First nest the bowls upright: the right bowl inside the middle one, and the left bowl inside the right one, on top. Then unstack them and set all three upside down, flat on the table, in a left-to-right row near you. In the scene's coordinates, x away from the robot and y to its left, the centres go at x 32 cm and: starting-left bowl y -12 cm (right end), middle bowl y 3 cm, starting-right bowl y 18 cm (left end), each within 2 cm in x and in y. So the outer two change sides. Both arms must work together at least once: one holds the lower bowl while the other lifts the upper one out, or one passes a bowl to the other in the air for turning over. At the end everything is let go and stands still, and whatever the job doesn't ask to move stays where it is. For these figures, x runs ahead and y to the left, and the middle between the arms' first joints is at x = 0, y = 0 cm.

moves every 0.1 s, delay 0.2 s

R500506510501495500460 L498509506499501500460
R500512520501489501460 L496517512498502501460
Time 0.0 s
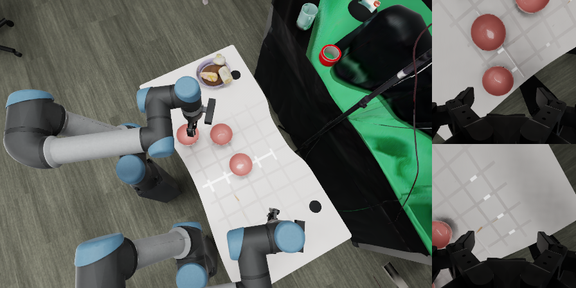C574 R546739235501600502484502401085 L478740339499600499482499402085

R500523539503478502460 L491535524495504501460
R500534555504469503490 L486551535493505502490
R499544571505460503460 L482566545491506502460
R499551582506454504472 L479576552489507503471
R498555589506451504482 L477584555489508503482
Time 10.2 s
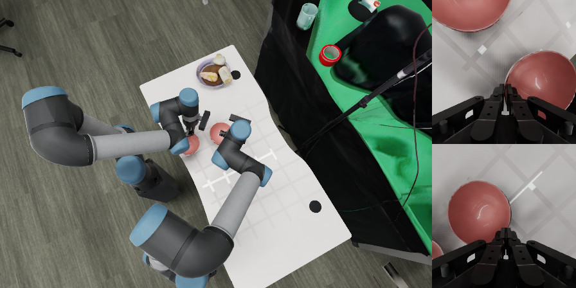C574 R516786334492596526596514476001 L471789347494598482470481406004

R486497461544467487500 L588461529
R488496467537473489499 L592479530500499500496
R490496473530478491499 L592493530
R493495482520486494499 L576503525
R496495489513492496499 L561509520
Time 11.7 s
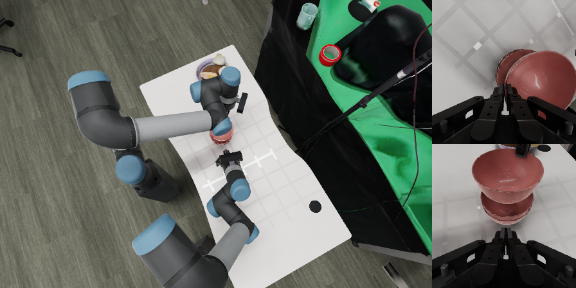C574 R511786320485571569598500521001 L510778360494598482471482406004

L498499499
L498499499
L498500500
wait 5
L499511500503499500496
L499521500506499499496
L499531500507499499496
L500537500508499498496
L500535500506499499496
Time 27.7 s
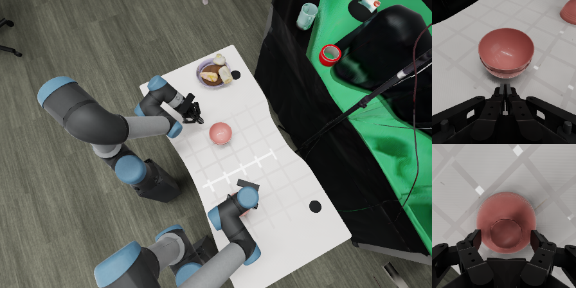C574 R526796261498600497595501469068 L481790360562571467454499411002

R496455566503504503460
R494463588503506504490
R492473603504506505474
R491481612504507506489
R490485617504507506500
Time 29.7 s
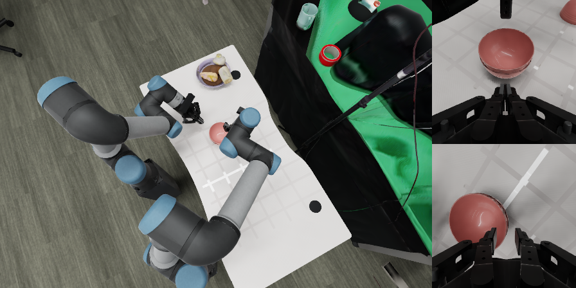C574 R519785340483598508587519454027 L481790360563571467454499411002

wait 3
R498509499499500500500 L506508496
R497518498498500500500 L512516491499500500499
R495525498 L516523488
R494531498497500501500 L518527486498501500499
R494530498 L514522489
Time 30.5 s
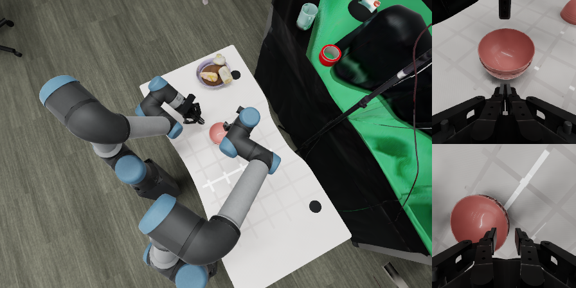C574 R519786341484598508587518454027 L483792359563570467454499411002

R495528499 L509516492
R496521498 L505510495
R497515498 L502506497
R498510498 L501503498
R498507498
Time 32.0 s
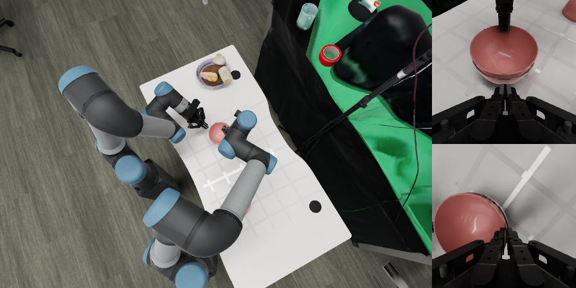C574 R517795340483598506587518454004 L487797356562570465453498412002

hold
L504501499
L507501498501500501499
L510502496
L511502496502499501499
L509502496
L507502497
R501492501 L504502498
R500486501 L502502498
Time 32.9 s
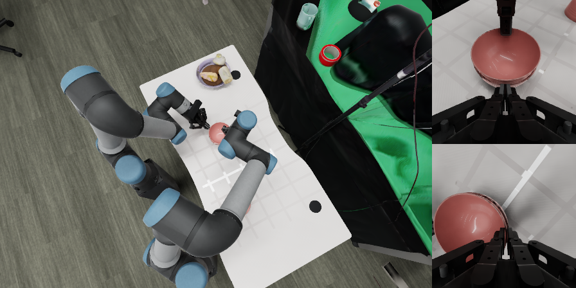C574 R517795340483598506587518454004 L489797356562571467454499411002

R500472501 L501502498
R499460501 L501502498
R502442498503499505496 L500502498
R506428494506499510496 L500502499
R513435485512499522496 L492495504
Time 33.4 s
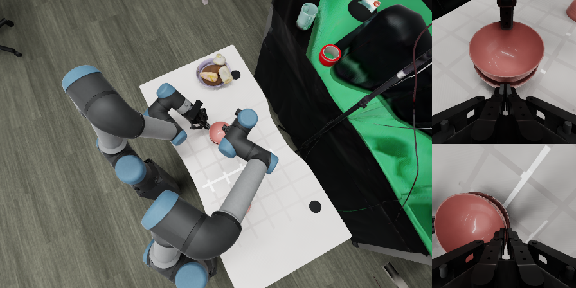C574 R517789340482598506587518454004 L490797355562571467454499411002

R520446477517499533496 L484489508
R525460470521499541496 L480470506498500496540
R529470467524499546496 L480453503496499491540
R531475465525499549496 L500439485493498483540
R533478464526499550496 L519430469489497475540
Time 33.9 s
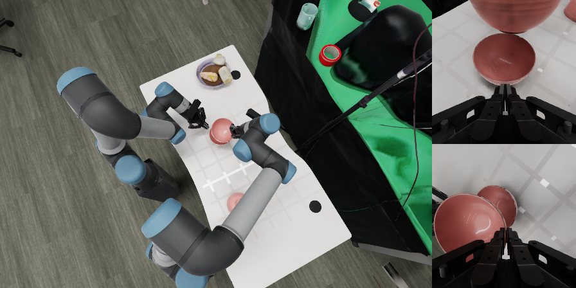C574 R522773334454587518577549460004 L486794356563570466454499411002

R534479464526499551496 L536426454487497470540
R536480464526500551496 L546424445485497467530
R536480464526500552496 L550423439484497465519
R537480464526501552496 L551424435484497465519
R536481466525501549496 L553424433483497465506
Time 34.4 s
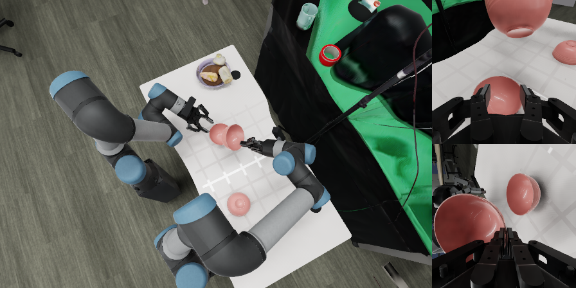C574 R531767323417545533540589480004 L495774346580546463457501410054

R535482468523501546496 L556423430483497463500
R530486474519501538496 L562431432484497467500
R524489479515501531496 L567439435486498471500
R517493486510501521496 L560454447489499478500
R511496491506501513496 L551469460492500485500
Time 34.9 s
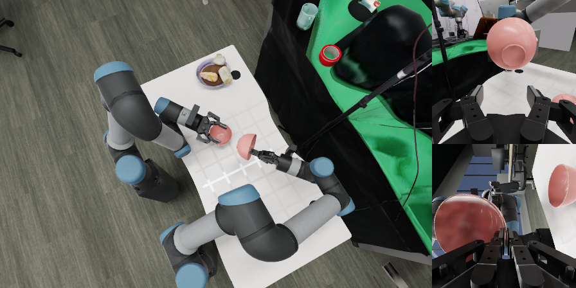C574 R540761313407494537494600502004 L512755328591514462461501408060

R507499495504501507496 L534482475495500492500
R504501497502501503496 L522490486497500496500
R503502499 L512495494
R502502499 L506497498
R501502499 L503498500
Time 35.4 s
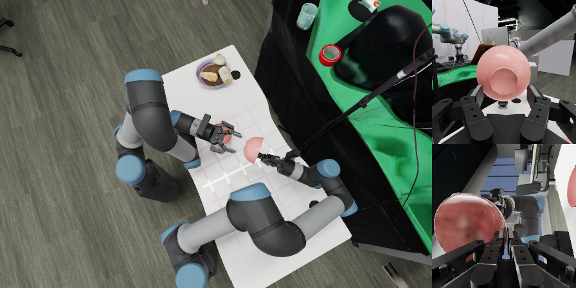C574 R542760311409482537484598508004 L523747319592501461461500408060

L502498500
L502498501
L501499501
hold
hold
hold
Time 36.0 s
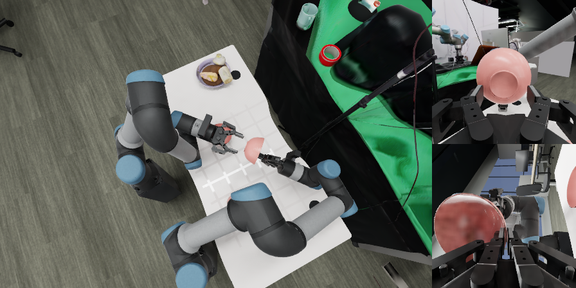C574 R543760311409482538484598508004 L524747318592500461461499408060

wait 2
L508500498501499500500
L517499495
L521499493
L523499492
L517499494
L512500495
L507500497
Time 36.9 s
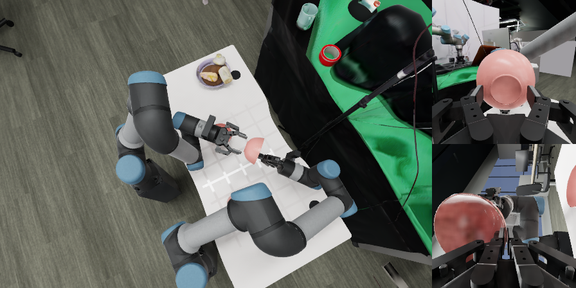C574 R543761311409482538484598508004 L529747317593500462462500407060

L504501498
L502501499
hold
L501501499500500501460
L501501500500500501460
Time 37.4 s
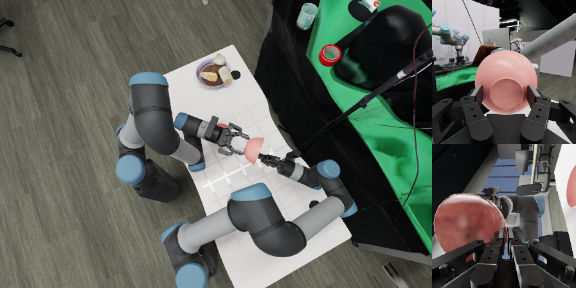C574 R543761311409482538484598508004 L531746317593500462462500407060

L500500500500500501460
L500500500
L497498501500499501460
L497498501500499500460
L497498502500499500460
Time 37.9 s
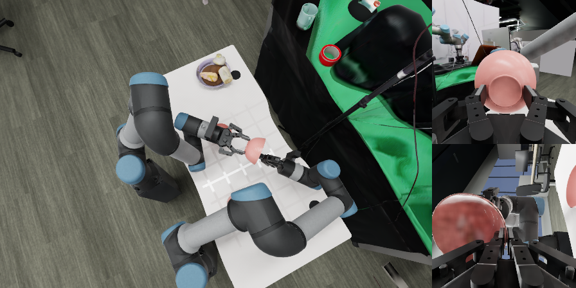C574 R543761311409482538484598508004 L531747316592501462462500408051

L498498502500500500460
L498498501500500500460
L498498501500500500460
L498498501
L498498501
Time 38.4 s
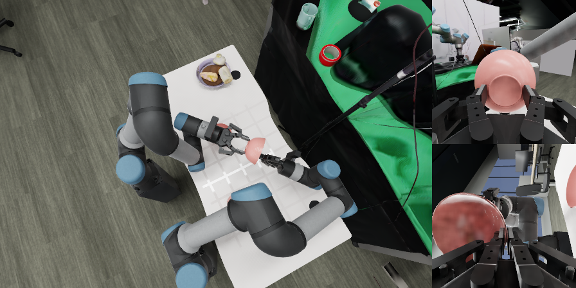C574 R543761311409482538484598508004 L531747316593501462462500407050

L498498501
L499498501
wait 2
R500500500500499500523
R500500500500499500523
R500500500500499500523
R500500500500500500523
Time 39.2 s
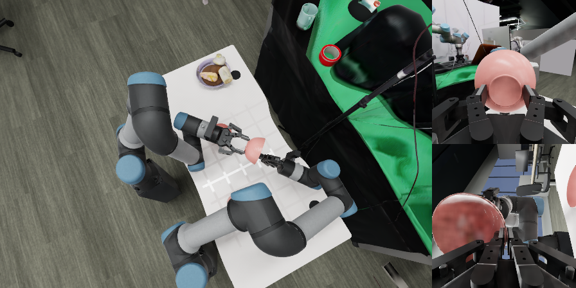C574 R543760311409482538483598508004 L530746317593501462462500407050

R511503496500500500511 L489500504
R522505492 L479500508
R520511497495501489500 L466508509504500511490
R515516504490501479500 L456516510508500521490
R509515506490501480500 L451525507513500533490
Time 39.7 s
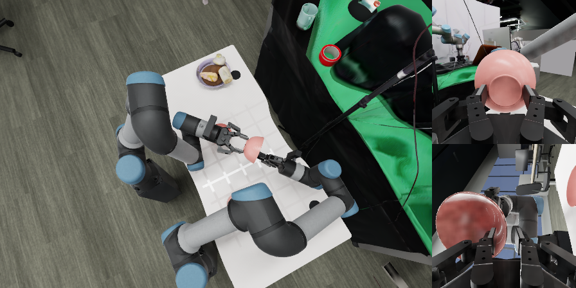C574 R545760310409483537484598508027 L527746318593502463463500407050

R505510506492502484500 L451530505516500540490
R503505504495502490500 L459528502514501535490
R492507513492502482500 L458531501515501537490
R491506511493502485500 L466526500512501530490
R481510520488502474500 L462529500513501534490
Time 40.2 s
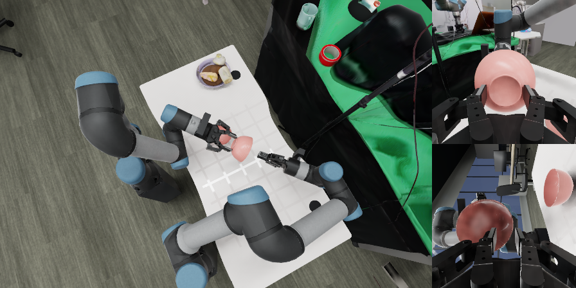C574 R547764312408502538502600499027 L515752321587536466463500407050

R474512527484502466500 L458531501515501539490
R468514533480503458500 L453535501517500544490
R464515538478504452500 L449536502519500549490
R462515540477504449500 L445537502521501552490
R462515541477505448500 L443540503522501554490
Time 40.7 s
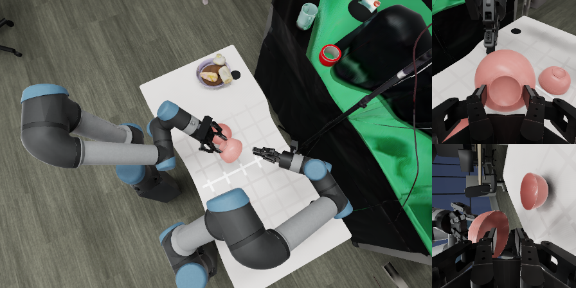C574 R540768319415538536534592484027 L505761321566570473463499407050

R462515541477505447500 L441541504523501555490
R462515542477505447500 L447552504520501548490
R463515542477505447500 L455562503517501541490
R465528538480504453500 L469566502512501528490
R467541535483504459500 L480568501508501519490
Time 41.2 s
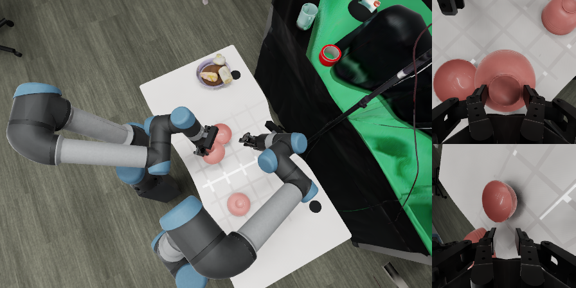C574 R528774331450584521575554463027 L489775322521597491464499407050

R474544526489503471500 L488558500505501511490
R481545518493502482500 L493548500503501506490
R487535510497501491500 L496537500501500503490
R492525504498501496500 L497529499
R496516501 L498521499
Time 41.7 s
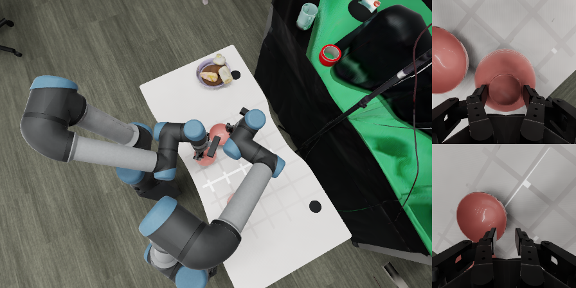C574 R520784340482598509587520455027 L484792322506600498463500407050

R498510500 L498514499
R499507499 L498509499
R499506499 L498506499
R499505499 L499504499500501501519
R499504499 L499503499500501501519
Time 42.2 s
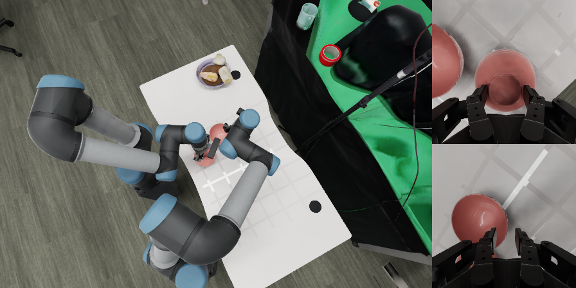C574 R519787340484598509587518454027 L484796322506600498463500407050

R499502499 L499502499500501501519
L499502499500500501519
L499501499500500501514
hold
hold
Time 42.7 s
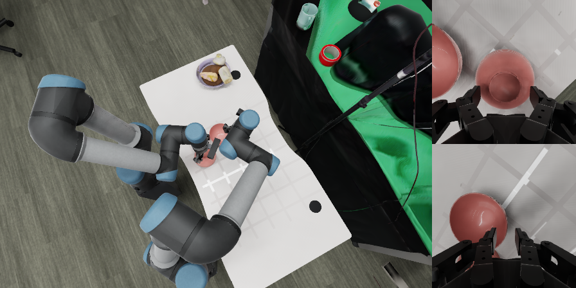C574 R519789340483598508587519454027 L484797322505600498463500407068

hold
hold
hold
hold
hold
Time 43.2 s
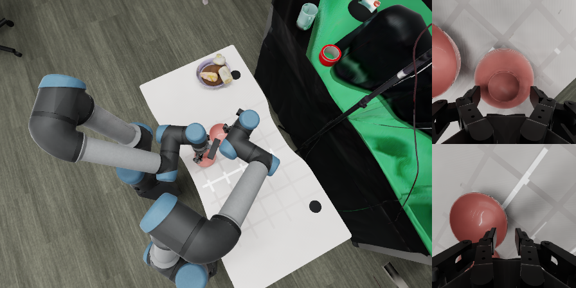C574 R519788340483598508587519454027 L484797322504600498463500407068

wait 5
R499508501 L501486500
R498517502 L501474500
R497525502 L500453500
R496531502 L499435500
R495531502 L499435501
R495529501 L498440501
R496523501 L498457501
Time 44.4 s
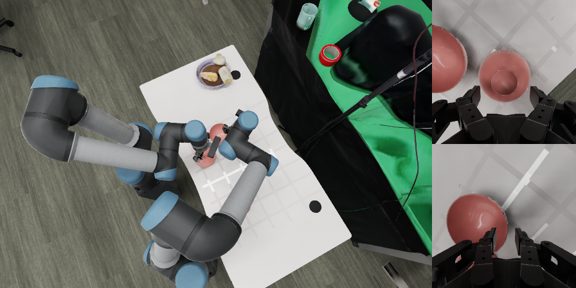C574 R518793340484598509587518454027 L484785322504600498463500407068

R497517500 L498473500
R498512499 L499485500
R499509499 L499493500
R499507499 L499497500
R499506499
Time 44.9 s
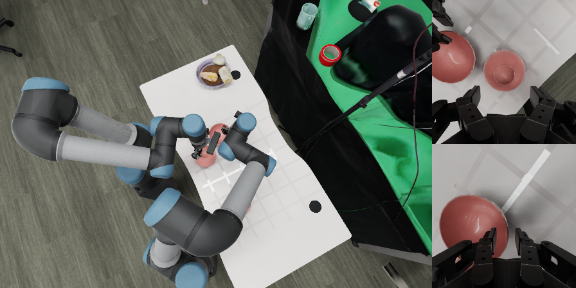C574 R517797341484598509587518454027 L484775322504600498463500407068

R500504499500500500473
R500502499500500500473
R500500500500500500473
hold
R500499500500500500487
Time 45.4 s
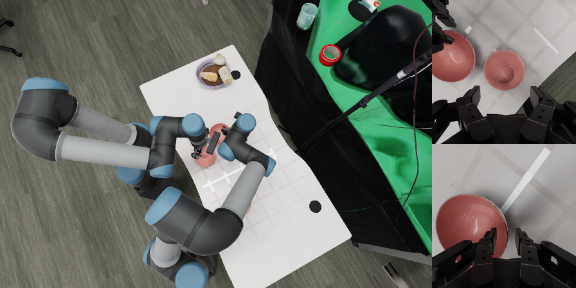C574 R517799341483598508587519454013 L484774322504600498463500407068

hold
hold
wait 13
R501488500
R501477500
R504457496503499505496
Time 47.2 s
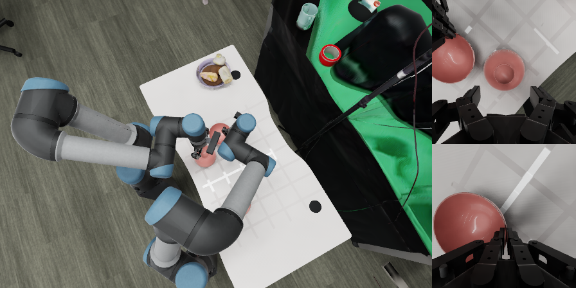C574 R517799341483598508587519454004 L484774322504600498463500407068

R507441492506499511496
R514441483511498523496 L505496500498500494492
R520447476516498533496 L510493500495500488492
R525456470521497541496 L519485500491500476492
R529462466523497546496 L526478501486500466490
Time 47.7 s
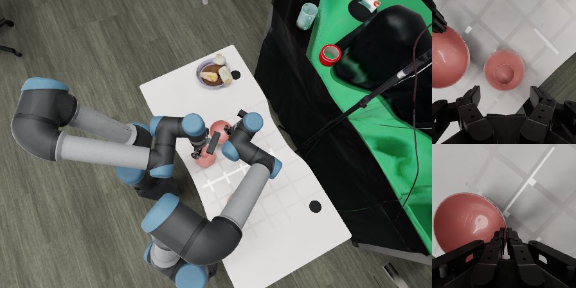C574 R519785338472595513585531457004 L484774322506600497463500407068

R532465465525498548496 L533471501483501457500
R533466464526498550496 L537466501480501451500
R535468464526499550496 L539462502479501447500
R535469464526499551496 L539459502479501445500
R536469464526499551496 L539458502479500444500
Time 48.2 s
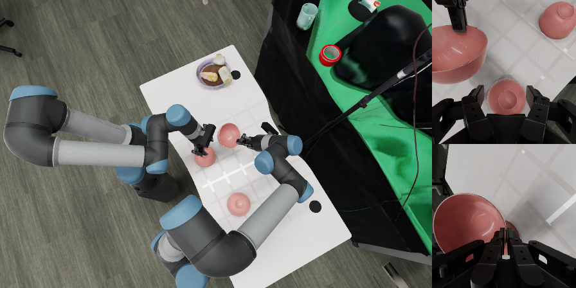C574 R527774327430565530559576473004 L494767322544588481463498407058

R537470464526500551496 L536460502480500447500
R529477473519500539496 L528467502483500455500
R528478474518500537496 L527467502483500455500
R520485482512501526496 L520473501486501463500
R521485481513500527496 L522471501485501460500
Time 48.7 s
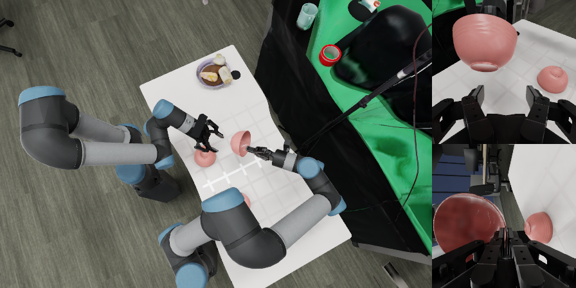C574 R536765317409516538516599495004 L505757322579552468463499407058

R515491486509500520496 L517477500487501467500
R514492487509500518496 L530478495487501467500
R512494488508500516496 L543478490487501467500
R509496491506500512496 L547483487490501474500
R507499494504500509496 L546488485493501482500
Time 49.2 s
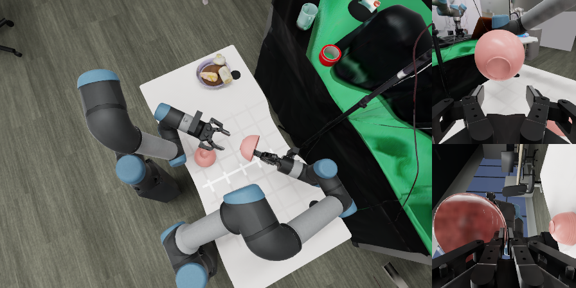C574 R541761313408491539493600507004 L513750322591517463462500407058

R504501496502500505496 L533493489496500489500
R503502498501500503496 L522496492498500494500
R502503498 L513498496499500497500
R501503499 L507499498
R501503499 L504499500
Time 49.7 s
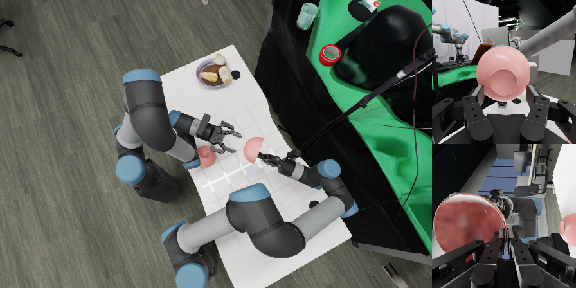C574 R543760311409484538487599510004 L523747319592501461461500408058

R500502499 L502499500
R500502500 L502499501
L501499500
hold
hold
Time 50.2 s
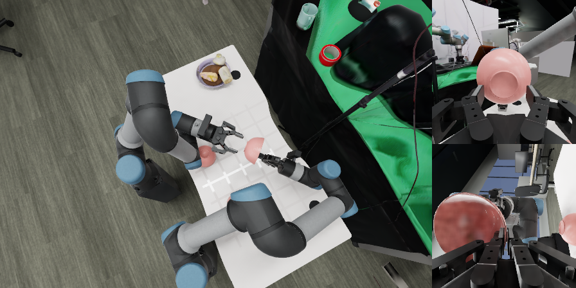C574 R543760311409483538486598510004 L524747319592500461461500408058

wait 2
L508500498500499501500
L517500495501498501500
L521500494
L523499493
L517499494
L511499496
L506499497
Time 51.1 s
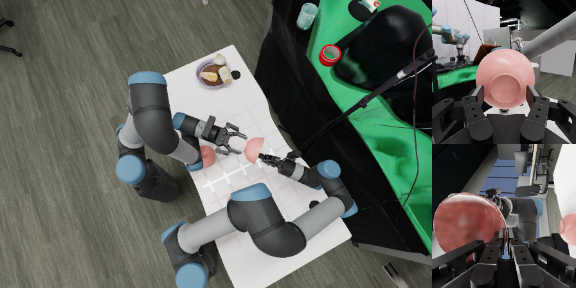C574 R543761311409483538486598510004 L529747317593501463463500407058

L503500499
hold
hold
L501500500500500501460
L501500500500500501460
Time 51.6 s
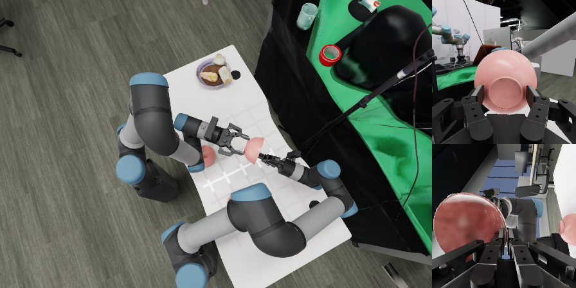C574 R543761311409483538486598510004 L531747316593501463463500407058

L501500500500500501460
hold
L499500501500500500460
L499500501500500500460
L499500501500500500460
